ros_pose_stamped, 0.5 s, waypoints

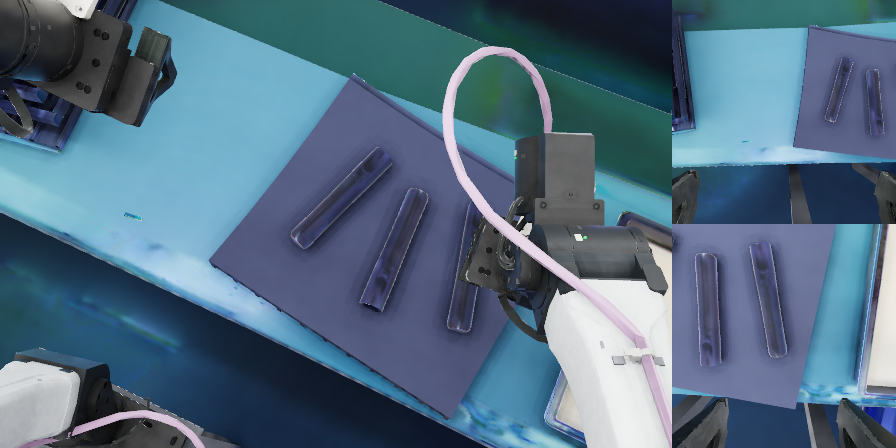R 318 -108 277, 29 3 -96, 5 -100 -1, 56. L 274 271 475, 49 -2 -87, -3 -100 0, 90. Camera 65 -25 959, 30 14 -94, 43 -90 0
right_pose: {position: {x: 0.3181, y: -0.1081, z: 0.2773}, orientation: {x: -0.989, y: -0.025, z: -0.146, w: 0.009}}
right_gripper: {position: 0.0565}
left_pose: {position: {x: 0.2742, y: 0.2711, z: 0.4750}, orientation: {x: 0.967, y: -0.012, z: 0.255, w: 0.005}}
left_gripper: {position: 0.0896}

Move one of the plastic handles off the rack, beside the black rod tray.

right_pose: {position: {x: 0.3598, y: 0.0206, z: 0.1238}, orientation: {x: -0.995, y: -0.021, z: -0.097, w: 0.003}}
right_gripper: {position: 0.0559}
